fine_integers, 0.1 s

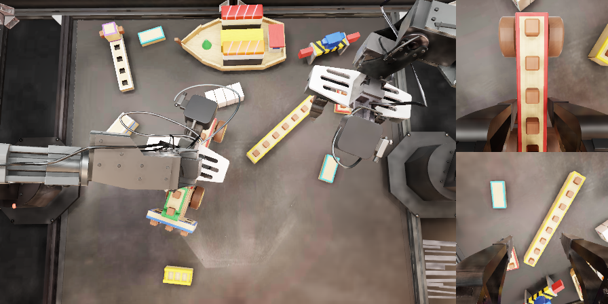R 86 -172 202, -25 9 -97, 33 95 0, 54. L 38 84 98, 21 -9 -97, -34 -94 1, 31. Camera -29 15 697, 13 0 -99, -1 -100 0
8605,-17243,20188,-4752,-28403,-655,5364,3816,8369,9822,30276,-5227,3454,3115

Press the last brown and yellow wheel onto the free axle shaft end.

8619,-17227,20210,-4752,-28405,-667,5328,3931,7595,9328,30075,-5047,3468,0
